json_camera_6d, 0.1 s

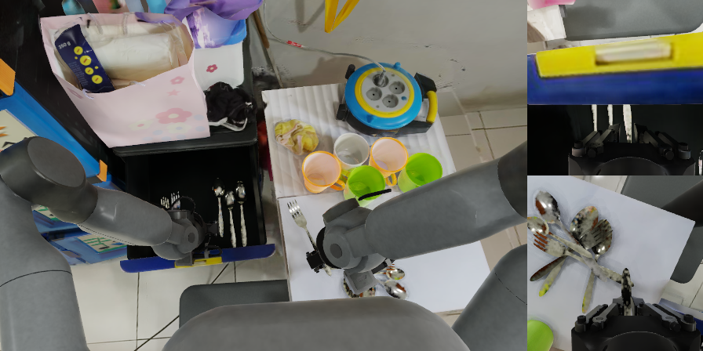R 126 180 909, -3 27 96, -89 44 -15, 13. L -140 147 1173, 21 8 98, -98 7 20, 22. Camera 976, 0 -36 -93
{"right": {"position": [0.126, 0.180, 0.909], "rotation": [0.460, 0.858, -0.229, -0.887, 0.436, -0.152], "gripper": 0.013}, "left": {"position": [-0.140, 0.147, 1.173], "rotation": [0.058, 0.994, -0.089, -0.976, 0.075, 0.203], "gripper": 0.022}}

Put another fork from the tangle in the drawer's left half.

{"right": {"position": [0.121, 0.182, 0.908], "rotation": [0.437, 0.870, -0.229, -0.899, 0.412, -0.150], "gripper": 0.000}, "left": {"position": [-0.140, 0.147, 1.173], "rotation": [0.057, 0.994, -0.090, -0.976, 0.075, 0.203], "gripper": 0.023}}
